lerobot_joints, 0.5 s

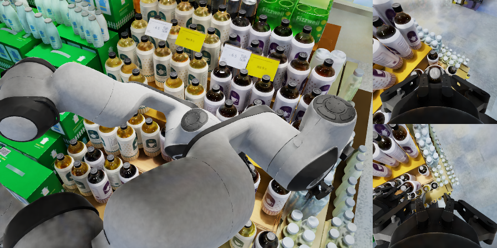R joints -22 -29 -4 -146 -2 127 -43, 384 -494 314, 16 -8 -98, -44 -90 0, 52. L joints -45 37 -9 -98 18 169 -58, 465 -352 176, 34 -47 -82, -82 -58 0, 29. Camera -91 -405 996, 58 30 -76, 46 -89 1
{"right_j1.pos": -22.3, "right_j2.pos": -29.1, "right_j3.pos": -3.6, "right_j4.pos": -146.4, "right_j5.pos": -2.4, "right_j6.pos": 127.5, "right_j7.pos": -43.3, "right_grip.pos": 61, "left_j1.pos": -45.2, "left_j2.pos": 36.8, "left_j3.pos": -9.3, "left_j4.pos": -97.6, "left_j5.pos": 17.9, "left_j6.pos": 168.8, "left_j7.pos": -57.9, "left_grip.pos": 34}

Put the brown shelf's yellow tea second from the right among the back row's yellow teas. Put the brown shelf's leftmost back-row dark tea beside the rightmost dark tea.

{"right_j1.pos": -24.1, "right_j2.pos": -28.8, "right_j3.pos": -5.3, "right_j4.pos": -144.6, "right_j5.pos": -3.2, "right_j6.pos": 125.9, "right_j7.pos": -42.9, "right_grip.pos": 61, "left_j1.pos": -46.0, "left_j2.pos": 51.0, "left_j3.pos": -8.5, "left_j4.pos": -81.6, "left_j5.pos": 17.4, "left_j6.pos": 166.5, "left_j7.pos": -56.1, "left_grip.pos": 0}
